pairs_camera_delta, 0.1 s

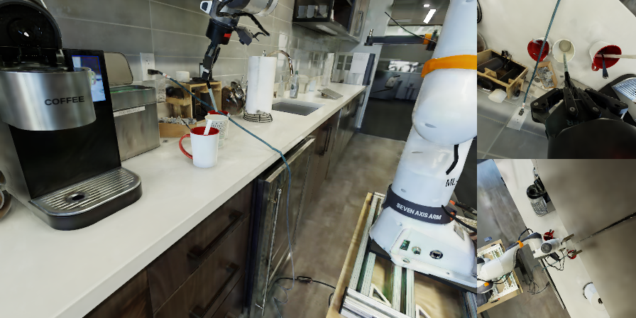R -109 -283 814, -36 76 54, -8 55 -83, 9. Camera 342, 6 -91 -40

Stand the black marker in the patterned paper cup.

position x=+2 y=+31 z=+19 rotation rx=+0.3 ry=-0.1 rz=+0.5 grip=-9
